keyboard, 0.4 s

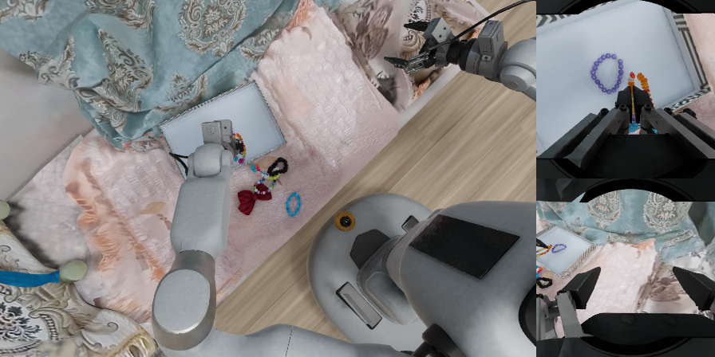R 313 863 448, -70 55 45, 53 -1 85, 98. L -104 1071 243, 10 91 40, 99 -13 5, 6. Camera 1143, 0 99 12, 100 0 0

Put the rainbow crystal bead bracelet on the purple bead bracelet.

L> a15 f7 w12 k2 q6 l2 x6
